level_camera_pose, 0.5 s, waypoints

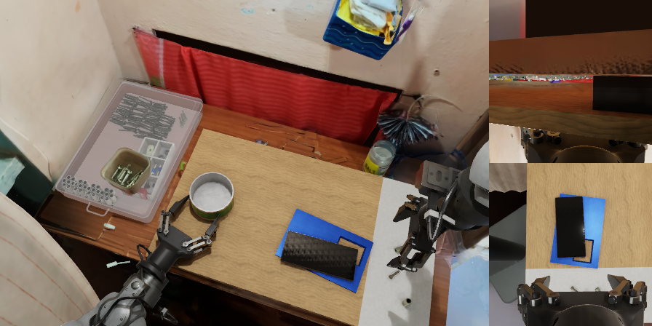R 271 712 249, -16 99 5, 30 0 95, 89. L -92 836 376, 54 6 84, -84 0 54, 87. Camera 896, 0 86 51, 100 0 0
R568678312484599505530500595089 L477709344554506584416500554087

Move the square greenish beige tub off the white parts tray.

L475708342554506584416500554089
